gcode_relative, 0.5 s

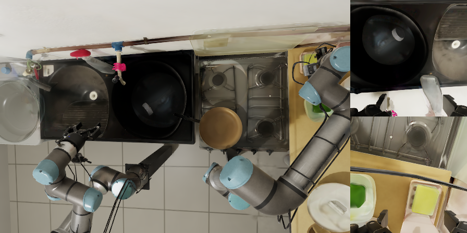R 621 -625 263, 7 -16 -98, 97 24 3, 88. L 377 366 427, 49 0 -87, 2 100 1, 88. Camera 460 -206 1320, -5 20 -98, 0 -98 -20

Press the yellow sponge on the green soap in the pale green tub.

T1 G91 G1 X18.9 Y-11.2 Z-34.9 A-1.2 B0.5 C-5.6 S87.6
